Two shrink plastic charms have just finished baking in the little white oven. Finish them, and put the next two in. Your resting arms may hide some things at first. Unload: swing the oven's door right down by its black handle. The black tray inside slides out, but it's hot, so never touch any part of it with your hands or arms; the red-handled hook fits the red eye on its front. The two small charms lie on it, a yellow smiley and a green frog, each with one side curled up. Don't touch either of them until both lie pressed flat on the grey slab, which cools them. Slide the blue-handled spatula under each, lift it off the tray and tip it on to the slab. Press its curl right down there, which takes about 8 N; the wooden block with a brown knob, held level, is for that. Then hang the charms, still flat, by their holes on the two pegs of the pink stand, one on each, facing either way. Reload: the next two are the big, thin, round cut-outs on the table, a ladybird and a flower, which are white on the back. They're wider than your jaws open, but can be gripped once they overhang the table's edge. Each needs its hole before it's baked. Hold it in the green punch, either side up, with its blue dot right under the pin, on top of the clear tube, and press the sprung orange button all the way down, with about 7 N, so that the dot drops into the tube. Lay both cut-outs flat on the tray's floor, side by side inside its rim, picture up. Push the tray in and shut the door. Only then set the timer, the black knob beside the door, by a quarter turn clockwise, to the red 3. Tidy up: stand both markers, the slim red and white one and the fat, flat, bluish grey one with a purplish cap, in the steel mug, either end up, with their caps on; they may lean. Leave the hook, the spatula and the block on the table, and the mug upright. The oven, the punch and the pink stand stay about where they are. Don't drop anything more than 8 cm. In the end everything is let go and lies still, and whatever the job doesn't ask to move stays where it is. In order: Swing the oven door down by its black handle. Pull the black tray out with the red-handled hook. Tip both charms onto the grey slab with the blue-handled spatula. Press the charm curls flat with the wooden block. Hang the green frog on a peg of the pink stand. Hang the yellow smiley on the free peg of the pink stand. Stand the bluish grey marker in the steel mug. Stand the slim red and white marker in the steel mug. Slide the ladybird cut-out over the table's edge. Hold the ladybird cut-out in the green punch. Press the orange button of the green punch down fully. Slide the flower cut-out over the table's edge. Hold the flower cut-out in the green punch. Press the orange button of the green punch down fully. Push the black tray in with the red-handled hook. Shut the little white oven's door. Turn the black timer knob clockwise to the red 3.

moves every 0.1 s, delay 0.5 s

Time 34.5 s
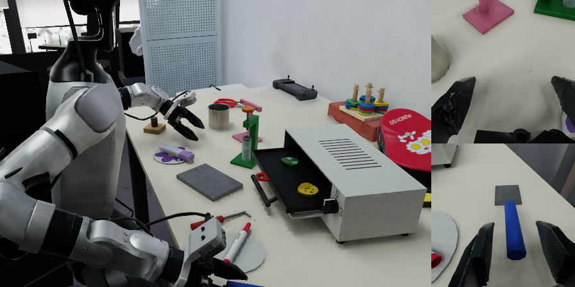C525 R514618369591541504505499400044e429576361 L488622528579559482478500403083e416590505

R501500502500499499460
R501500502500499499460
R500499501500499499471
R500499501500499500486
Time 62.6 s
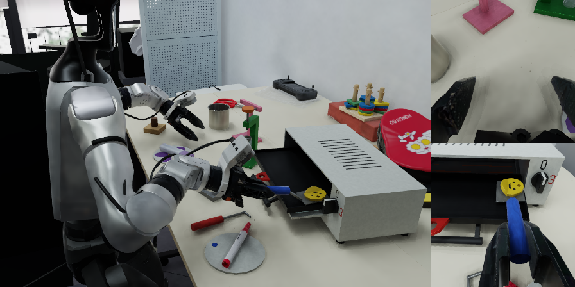C525 R529606422592534518521496402015e472584366 L488622528579559482478500403083e416590505

hold
hold
hold
hold
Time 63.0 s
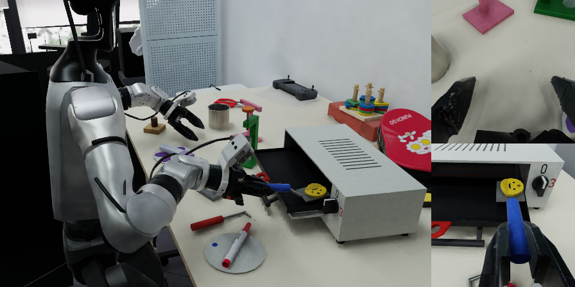C525 R529605422593532519521496402015e471584366 L488622528579559482478500403083e416590505

R492497500500492501490
R483494500500484501490
R479491500500480501490
R480488505502478500490
R483488505502478500490
R484489505502477500490
R486490505502478500490
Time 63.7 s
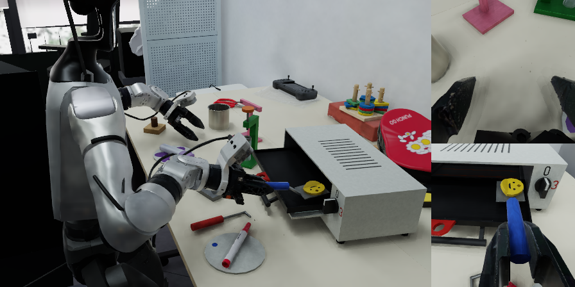C525 R528604423592532522525496403015e471583365 L488622528579559482478500403083e416590505

R489491503502480500490
R491494502502480500490
R492496502501479500490
R494499501501480500490
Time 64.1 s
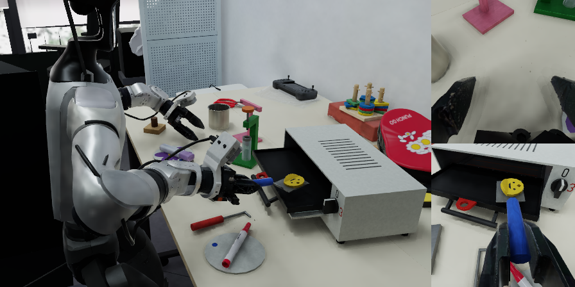C525 R520602422581535548552495415015e467567357 L488622528579559482478500403083e416590505

R495502500500480500490
R496505499500481501490
R497507498499481501490
R497510498498481501490
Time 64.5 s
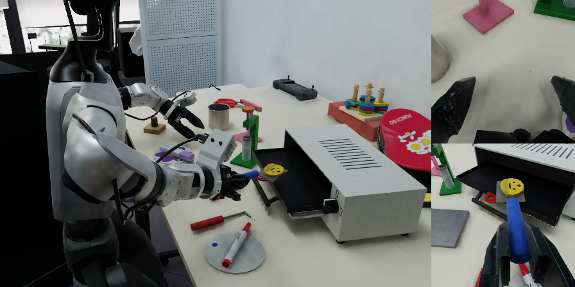C525 R514599424564535569574496433015e467556356 L488622528579559482478500403083e416590505

R497515497497481501490
R497517497497482502490
R498519496496482502490
R500522496496481502490
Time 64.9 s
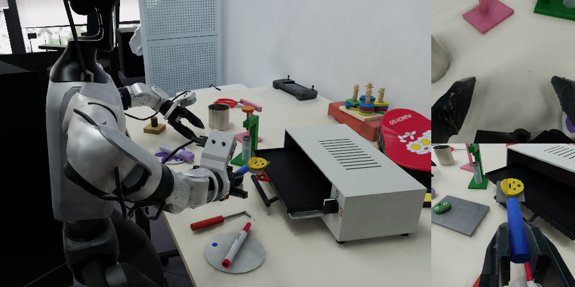C525 R511599426543533584590496456015e467554357 L488622528579559482478500403083e416590505

R501524497496480502490
R501527496496481502490
R501529495496481502490
R502529495496482502490
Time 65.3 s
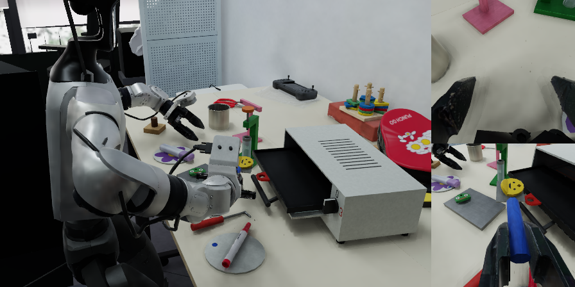C525 R509601428520532593598496480015e469562357 L488622528579559482478500403083e416590505

R504528494497482501490
R503517494492490500490
R502506496487498498490
R499498499484501497490
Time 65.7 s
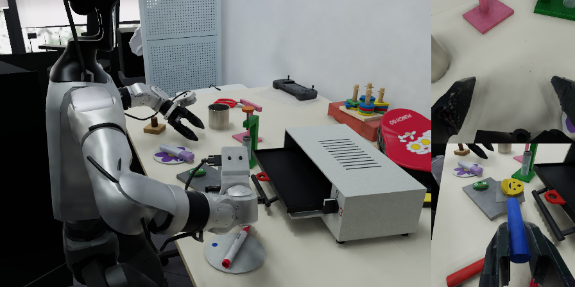C525 R508607429497534594600496505015e473572361 L488622528579559482478500403083e416590505

R499494506486501497490
R499493506487501497490
R500491505488502498490
R500491504489502498490
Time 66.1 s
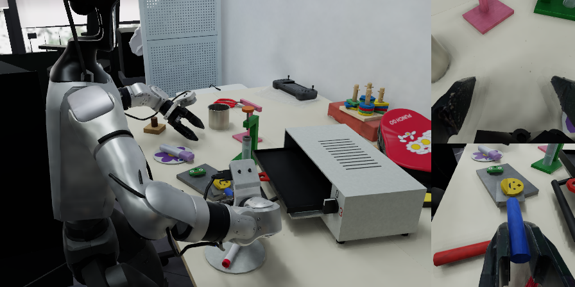C525 R508615429476539589596498527015e480580368 L488622528579559482478500403083e416590505

R500491504490502498490
R500491504490502498490
R501491504489503498490
R501491504489503498490
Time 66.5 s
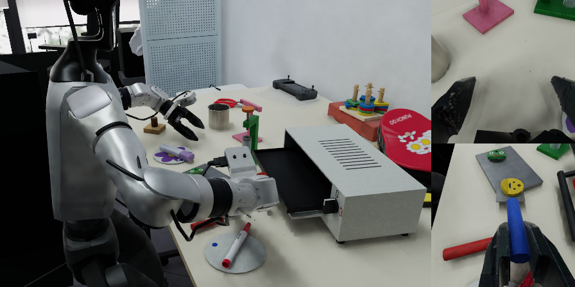C525 R507613430477556580596498529015e481572366 L488622528579559482478500403083e416590505

R500492504489503498490
R500492504489503498490
R500492504489503498490
R501496502493503499490
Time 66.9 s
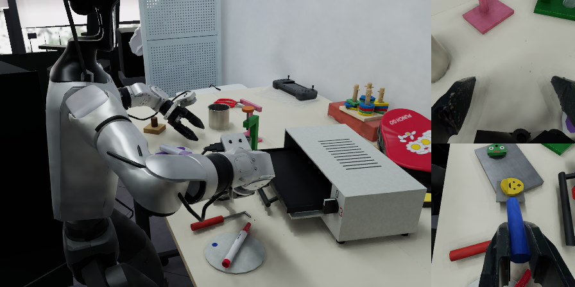C525 R506610432480567572596498529015e483567366 L488622528579559482478500403083e416590505

R500499500497503501490
R504500492
R506499485
R509499480
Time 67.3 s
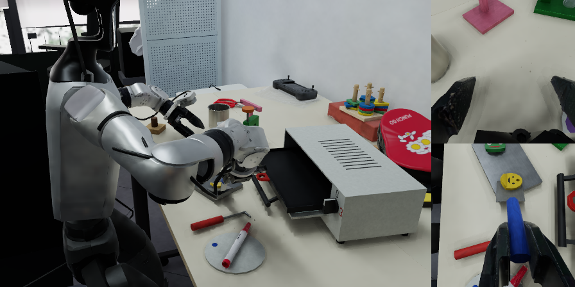C525 R506607434483576562596497529015e486563368 L488622528579559482478500403083e416590505

R510498481e492499492
R509498487e494501495
R509497489505502501490
R509497489508502502490
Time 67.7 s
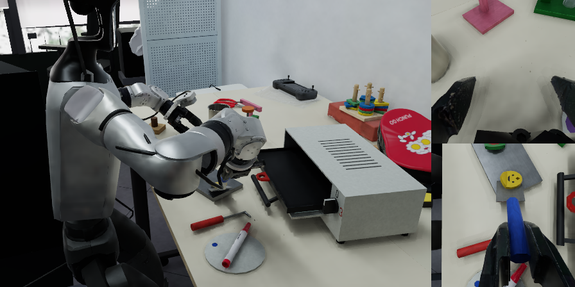C525 R505606434484579559596497529015e486562368 L488622528579559482478500403083e416590505

R509496490510502502490
R508495494508502501490
R508495495508502501490
R507496493509502502490
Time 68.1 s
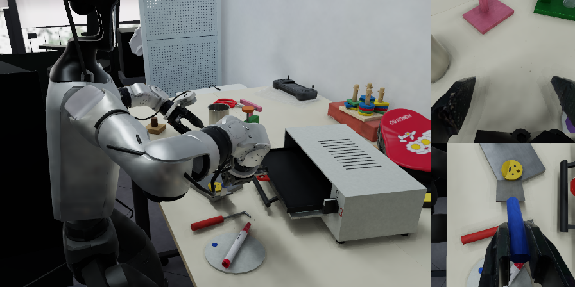C525 R506606429483579559596499529015e484562366 L488622528579559482478500403083e416590505

R507496492510502503490
R508495494510502502490
R507495496506503501490
R506495498503503500490
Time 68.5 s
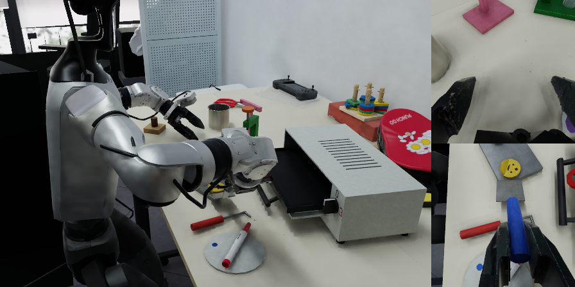C525 R507607425481573566596499529015e481563364 L488622528579559482478500403083e416590505

R505496499502503500490
R504497499
R504497499
R505497499
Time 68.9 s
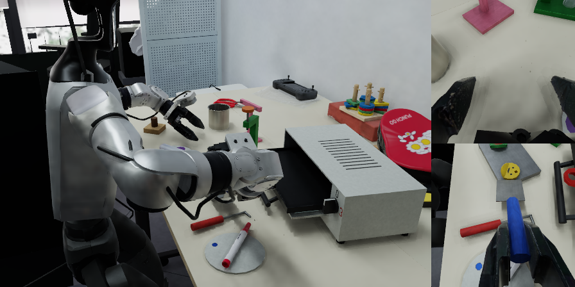C525 R508607423479567571596499529015e480564363 L488622528579559482478500403083e416590505

R504497499
R503498499
R502499499
hold
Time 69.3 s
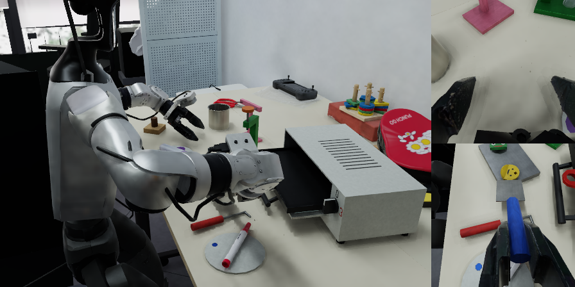C525 R508607423479565573596499529015e480564363 L488622528579559482478500403083e416590505

hold
hold
hold
hold
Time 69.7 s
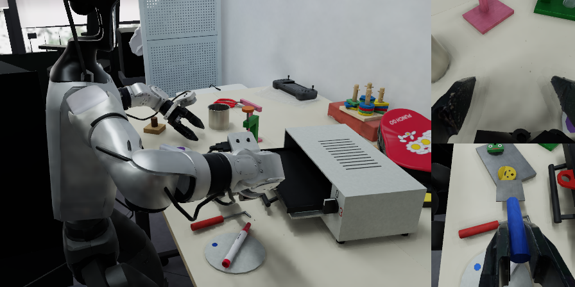C525 R509606423480565574596498527015e479564363 L488622528579559482478500403083e416590505

R503499489501507499490 L487496505500499500467
R506499478503515498490 L473493511500497500467
R505497483503512498490 L478491509500498499480
R506492489506509496490 L480486510501497497500
R507493485506510495490 L474486512500496497500
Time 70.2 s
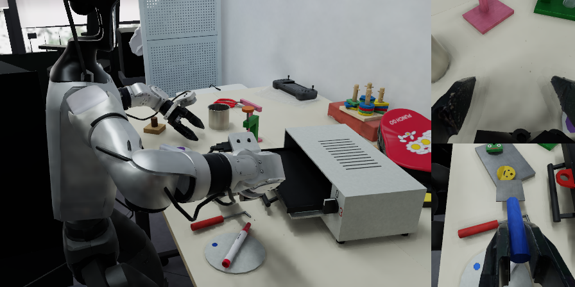C525 R509606423481565574596498527015e479563362 L488622528579559482478500403083e415590505

R507496478505512495490 L467486515500495498500
R510493478507512494490 L467484516501494497500
R511492478508512493490 L466484517501494498500
R511493477508512493490 L467485516501494498500
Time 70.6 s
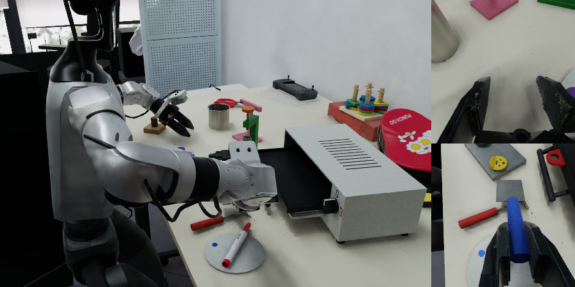C525 R510607416491565576599498514015e475560360 L481622531578560484481500402050e411588505

R510493477508511492490 L467486516500494498500
R510494476508511492490 L465486516500493498500
R509495475508512492490 L463487516500493498500
R509496473510513492490 L462487516500494498500
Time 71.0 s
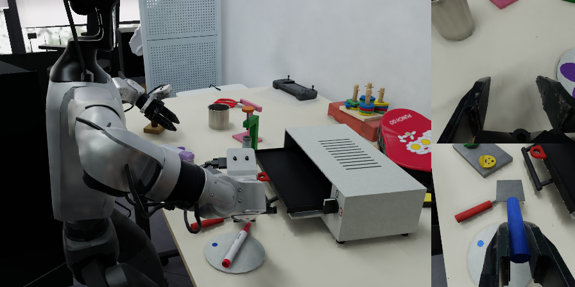C525 R512606408505560580600493499015e471554358 L468618536580560490487500401050e403585502

R508497470511514492490 L461488517500494498500
R506498475508510493490 L470491513500496499500
R506499474508511493490 L483494508
R506499471511512493490 L493497503
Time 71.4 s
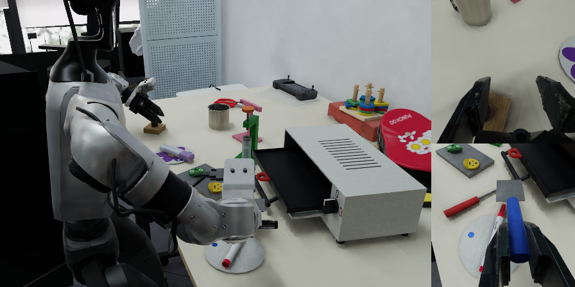C525 R515604400521551584598486484015e468553357 L456614541581559496494500400050e398583500

R507500467513514493490 L496499501
R507499467512514493490 L497499501
R507499468512514493490 L497499501
R506500469513514494490e491531506 L497499501
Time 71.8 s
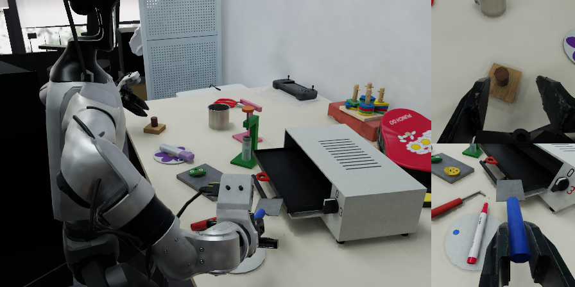C525 R517603392538537585593480468015e465559356 L445611546582558500500500400050e395581499

R506502470513514496490 L498499501
R505503471512514498490
R505505474511515502490
R504507477510516506490 Le497495500
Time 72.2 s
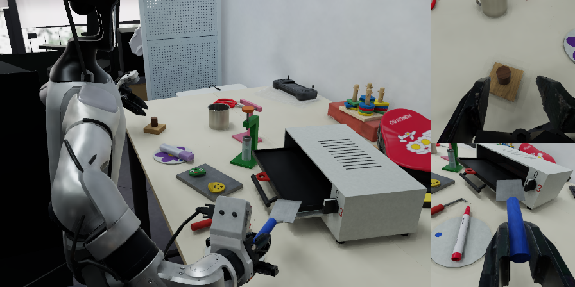C525 R520602382554518582584479450015e461569355 L445610547582558500500500400050e395580499

R502511484507517511490 Le497494500
R501513490504517514490
R500515500500515516490
R500516505498513518490
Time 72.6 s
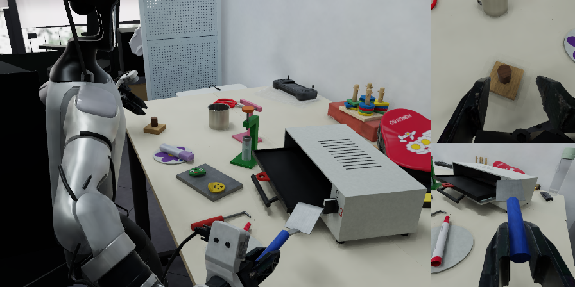C525 R523602373568500573572483433015e458578358 L444610547582558500500500400050e395580499

R498518510496511518490
R497518511495510518490e500472495
R495520513493510518490e503473498
R495520514492511517490
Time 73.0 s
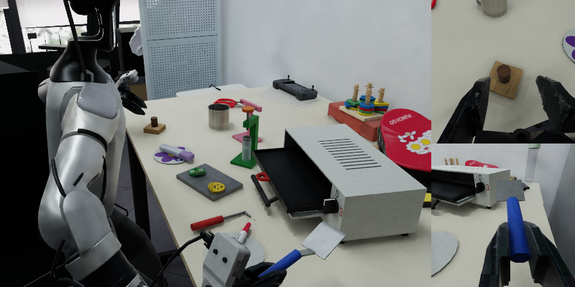C525 R525603366582502558558494418015e455576356 L444610547582558500500500400050e394579499

R496519515493510514490
R494519513495509511490
R492520508496508509490
R491518505497505507490
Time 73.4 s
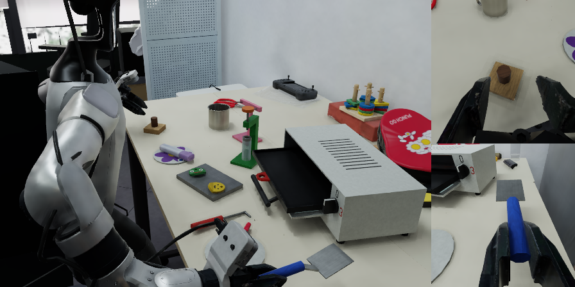C525 R526608367588521543544500410015e454565353 L444610547582558500500500400050e394579499

R493514504498502505490
R494514502499500503490
R494514501
R494514500
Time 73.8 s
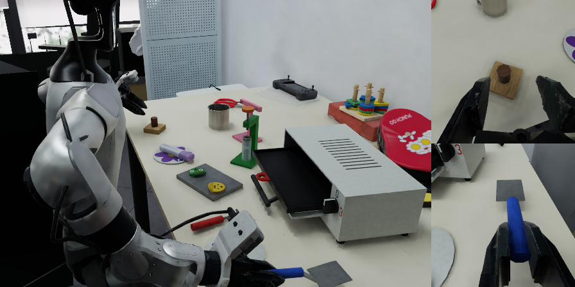C525 R526613371588539527530499404015e457558354 L444610547582558500500500400050e394578499

R494514499498499503490
R494513500498499503490
R494511500498499502490
R494508500
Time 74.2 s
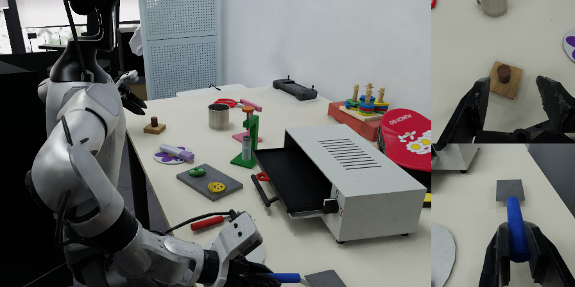C525 R526616372588542523526499403015e457559354 L444610547582558500500500400050e394578499

R494506500
R495505500
R495505500499499502526
R495505500499499502526
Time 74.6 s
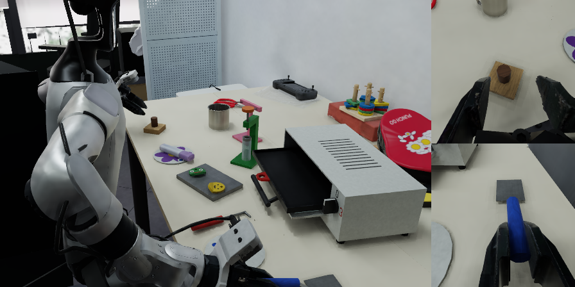C525 R525619372588542523526499403015e456562354 L444610547582558500500500400050e394578499

R495505500499499502519
R496504500
R498502500
hold
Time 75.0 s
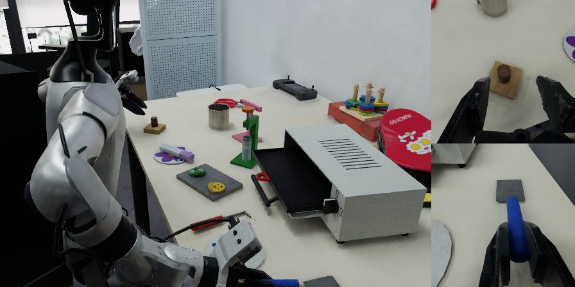C525 R525619372588542523526499403018e456562354 L444610547582558500500500400050e394578499

hold
hold
hold
hold
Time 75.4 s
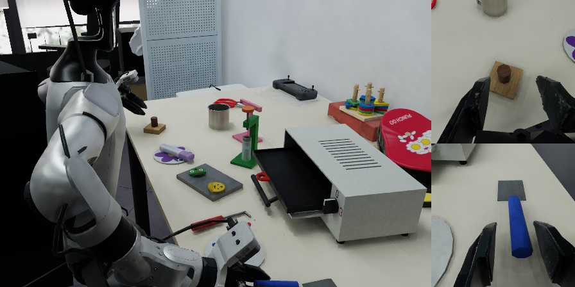C525 R524620373587543523527498404039e456562354 L444610547582558500500500400050e394579500

hold
R492492497 L503507505
R484483495 L507513511500499500500
R484475497 L508518510
R490473501503501496500 L505519505
R493477501504501496500 L504516501
R498485501503501497500 L502510500
R502491501503501497500 L504510499
R502495501 L506510500
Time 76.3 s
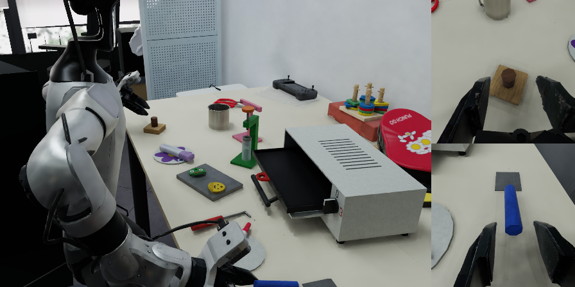C525 R520620370585547522528496404039e456558353 L446611548583556500501500400050e396579501

L508510499
L504508499
L504507499
L505507500
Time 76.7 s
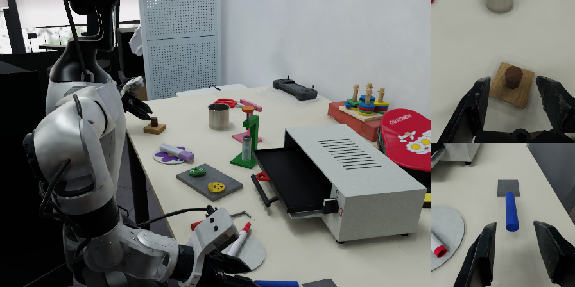C525 R516613370586545523528497404039e458550355 L448616550582557501501500400050e399581502

L506508499
L506509499
L504506499
L502504499
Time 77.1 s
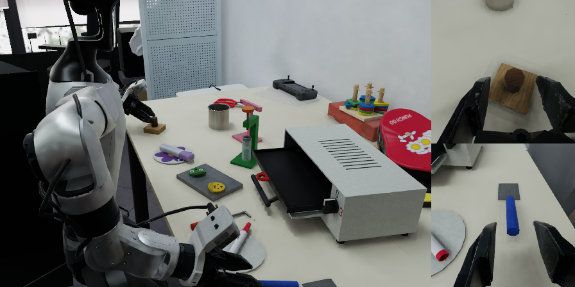C525 R517612370587544523527498404039e458550355 L450618550582557501501500400050e401583503

L501503498
L501502499
L501502498
L502501499500500500460
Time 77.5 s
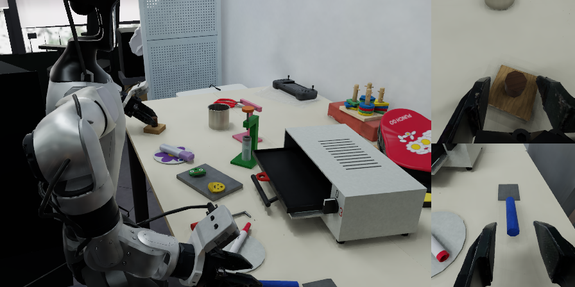C525 R517612370587543523527498404039e458550355 L452620550582557501501500400050e402584503

L502500499500500500460
L501501500500500500464
L500500500500500500479
L500501500500500500479
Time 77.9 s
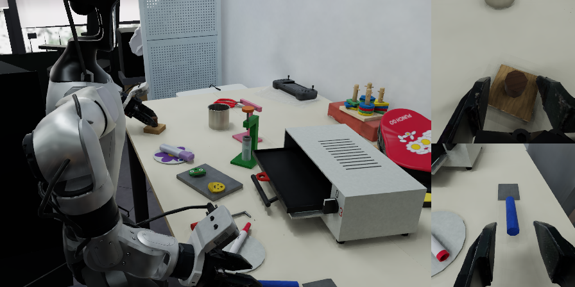C525 R517612370587543523527498404039e458550355 L452621550582557501501500400050e402584503

L499500500500500500479
hold
hold
hold
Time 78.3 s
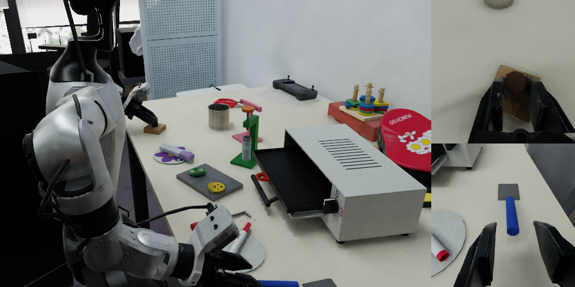C525 R517612370587543523527498404039e458550355 L452621550582557501501500400021e402584503

hold
L502489494500504500490
L504477488500508500490
L510474476500513500490
L517474468500515497490
L517480468500513497490
L517485466500512497490
L517489463500512498490
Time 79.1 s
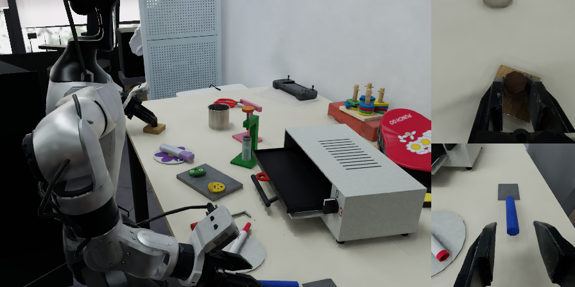C525 R517612370587543523527498404039e458550355 L452620549581558500500500400021e402584503

L516491467500511498490
L516492467500511498490
L516494464500511498490
L514496464499511499490
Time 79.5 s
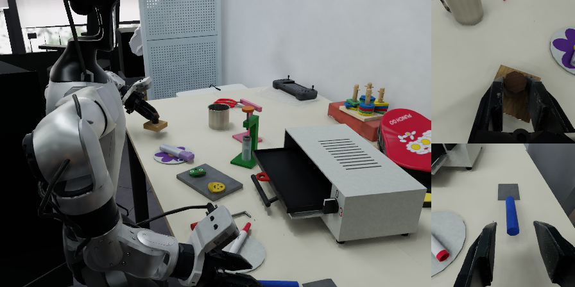C525 R517612370587543523527498404039e458550355 L455613538579559486483500402021e397580501

L515496463499511498490
L515497461499511499490
L513497464499510499490
L513497464499509499490
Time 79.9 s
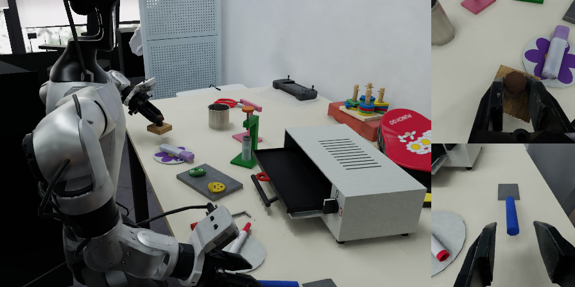C525 R517612370587543523527498404039e458550355 L460611527577559475469500405021e395580499

L514497463499509499490
L514498462499509499490
L513498462499509500490
L513497465499508499490
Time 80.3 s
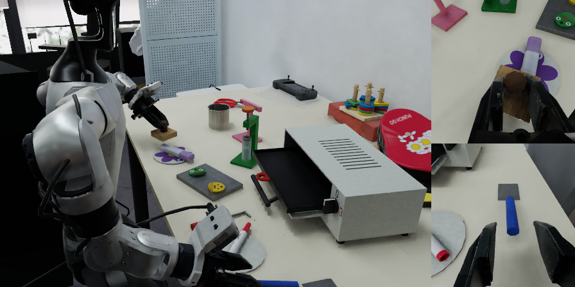C525 R517612370587543523527498404039e458550355 L464611515574559466458501409021e394580498

L511497469499507500490
L508497476499506500490
L506497479499505500490
L505497482498503500490
